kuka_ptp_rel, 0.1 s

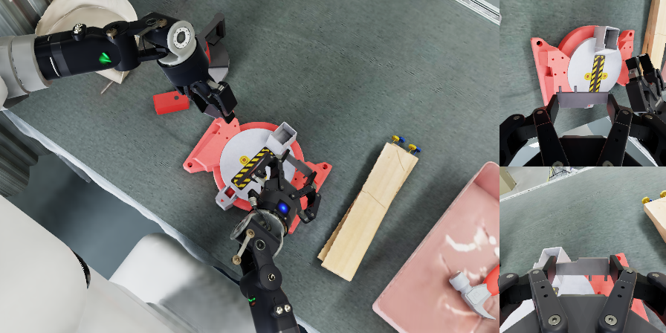R joints -15 -13 52 -92 37 48 5, 448 -82 91, 87 12 -47, -4 -95 -32, 64. L joints -53 27 -60 -80 3 38 -71, 428 90 159, -4 -45 -89, -2 -89 45, 65. Camera 138 -179 1102, 24 16 -96, 56 -83 0

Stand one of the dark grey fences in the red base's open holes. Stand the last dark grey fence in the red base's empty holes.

R: PTP_REL {A1 0.56, A2 0.13, A3 0.96, A4 1.15, A5 1.95, A6 -0.41, A7 -2.62}
R: GRIP(61.0)
L: GRIP(61.8)
